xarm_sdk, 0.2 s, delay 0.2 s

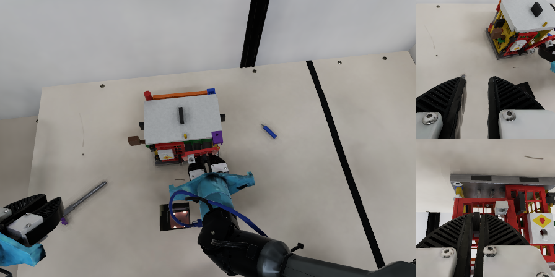R 339 -43 80, 78 3 -63, -5 100 -2, 7. L 253 232 201, 65 -44 -62, -35 -90 26, 20. Camera 119 -21 686, 41 -5 -91, -13 -99 0
right.set_servo_cartesian([338.6, -43.5, 80.2, -178.2, 51.2, -175.7])
right.set_gripper_position(60)
left.set_servo_cartesian([253.3, 231.8, 201.1, 157.2, -47.6, -4.3])
left.set_gripper_position(177)

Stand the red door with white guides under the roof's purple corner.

right.set_servo_cartesian([338.0, -43.7, 75.5, -178.1, 50.5, -175.6])
right.set_gripper_position(0)
left.set_servo_cartesian([253.3, 231.7, 201.1, 157.3, -47.6, -4.4])
left.set_gripper_position(188)
